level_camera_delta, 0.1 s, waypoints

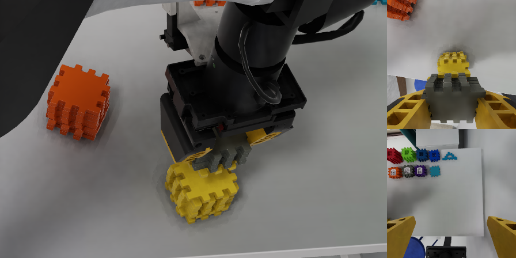R 481 419 602, -8 89 45, 99 2 15, 94. L 141 627 432, 0 100 -1, 92 0 38, 44. Camera 721, 16 81 57, 98 -19 0

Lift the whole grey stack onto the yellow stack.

R500500500500500500501 L500501501501499500494
